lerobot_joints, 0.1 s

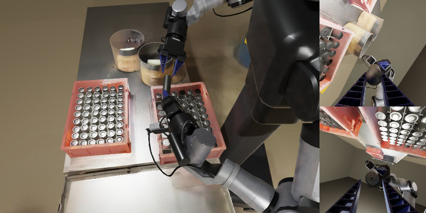R joints -17 -63 28 -97 -135 55 -25, 320 -116 264, 14 90 -41, -95 1 -30, 44. L joints 1 35 -22 -116 93 38 42, 319 -5 261, 42 -87 -25, 50 -1 87, 29. Camera 296 468 860, 6 -57 -82, -99 -10 0
{"right_j1.pos": -16.8, "right_j2.pos": -63.2, "right_j3.pos": 28.3, "right_j4.pos": -97.0, "right_j5.pos": -135.3, "right_j6.pos": 54.8, "right_j7.pos": -24.8, "right_grip.pos": 43, "left_j1.pos": 0.5, "left_j2.pos": 34.8, "left_j3.pos": -21.6, "left_j4.pos": -116.0, "left_j5.pos": 92.6, "left_j6.pos": 37.8, "left_j7.pos": 42.5, "left_grip.pos": 28}

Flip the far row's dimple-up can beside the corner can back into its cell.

{"right_j1.pos": -17.3, "right_j2.pos": -62.6, "right_j3.pos": 28.9, "right_j4.pos": -97.3, "right_j5.pos": -134.6, "right_j6.pos": 54.2, "right_j7.pos": -24.3, "right_grip.pos": 44, "left_j1.pos": 0.6, "left_j2.pos": 34.6, "left_j3.pos": -21.4, "left_j4.pos": -116.0, "left_j5.pos": 92.7, "left_j6.pos": 37.8, "left_j7.pos": 42.6, "left_grip.pos": 0}
